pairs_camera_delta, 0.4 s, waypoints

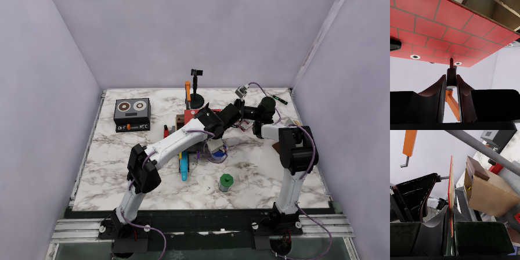R 111 -55 932, -99 -14 2, 0 10 100, 5. L 20 -56 887, -17 -15 97, -87 48 -8, 15. Camera 954, 2 -56 -83

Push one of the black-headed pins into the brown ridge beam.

R: position x=-52 y=-3 z=+1 rotation rx=+0.1 ry=-2.1 rz=+0.8 grip=-5 | L: position x=-6 y=-8 z=-21 rotation rx=+2.2 ry=+0.5 rz=-1.5 grip=-15
